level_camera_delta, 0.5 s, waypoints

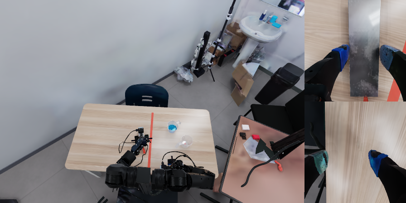R 140 1321 235, -22 97 6, -8 -8 99, 56. L -80 1320 484, -9 87 49, 99 2 14, 43. Camera 1354, 1 84 54, 100 -1 0

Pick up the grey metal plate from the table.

R500499500500500500501 L504516502501498498493
